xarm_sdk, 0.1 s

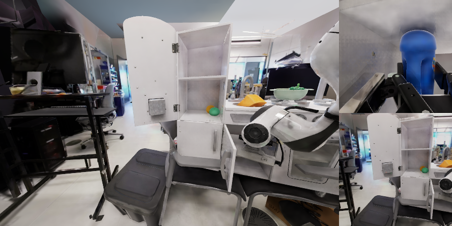R 712 -273 52, 48 -75 -46, 84 54 -1, 46. Camera 313 370 380, 92 -30 -24, -31 -95 -3
arm.set_servo_cartesian([712.4, -273.2, 52.2, -179.2, 62.4, 123.4])
arm.set_gripper_position(446)

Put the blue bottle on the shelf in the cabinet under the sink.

arm.set_servo_cartesian([711.3, -270.6, 50.9, -179.4, 61.7, 123.2])
arm.set_gripper_position(606)
